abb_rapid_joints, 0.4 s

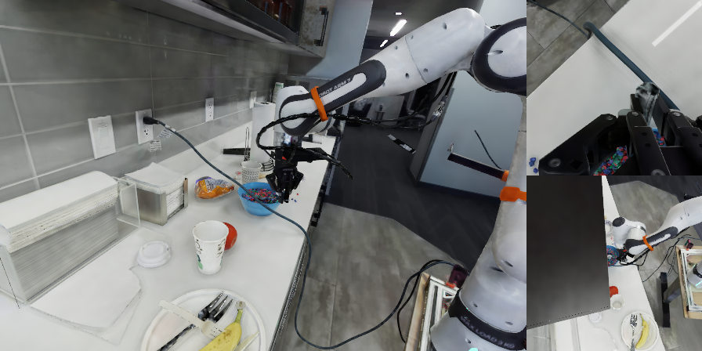R joints -11 11 8 -116 3 120 19, 547 -14 104, -15 7 -99, 42 91 1, 18. Camera 198 637 500, 51 -76 -40, -80 -60 11
MoveAbsJ [-11.2,11.2,8.4,-116.2,3.0,119.6,19.2], vmax, fine, tool0;
g_MoveTo 17.9;

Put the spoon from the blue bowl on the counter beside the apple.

MoveAbsJ [-7.7,-9.5,12.4,-143.4,-1.9,147.6,28.6], vmax, fine, tool0;
g_MoveTo 0.0;
